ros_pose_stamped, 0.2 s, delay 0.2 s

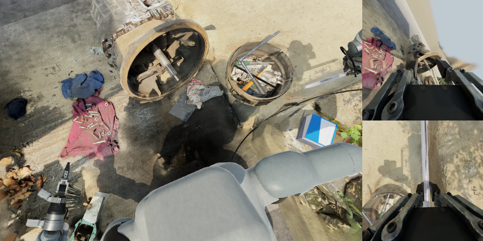R 218 -849 397, -16 -36 -92, -99 5 15, 15. L 307 433 401, 87 -49 -6, -17 -42 89, 46. Camera 133 -4 1343, 18 -7 -98, -38 -92 0
right_pose: {position: {x: 0.2178, y: -0.8493, z: 0.3966}, orientation: {x: 0.686, y: -0.701, z: 0.074, w: 0.183}}
right_gripper: {position: 0.0147}
left_pose: {position: {x: 0.3074, y: 0.4326, z: 0.4007}, orientation: {x: 0.697, y: 0.213, z: 0.472, w: 0.497}}
left_gripper: {position: 0.0457}

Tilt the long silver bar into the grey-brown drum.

right_pose: {position: {x: 0.3186, y: -0.8387, z: 0.3445}, orientation: {x: 0.642, y: -0.738, z: 0.028, w: 0.208}}
right_gripper: {position: 0.0000}
left_pose: {position: {x: 0.3073, y: 0.4325, z: 0.4007}, orientation: {x: 0.697, y: 0.212, z: 0.471, w: 0.497}}
left_gripper: {position: 0.0461}
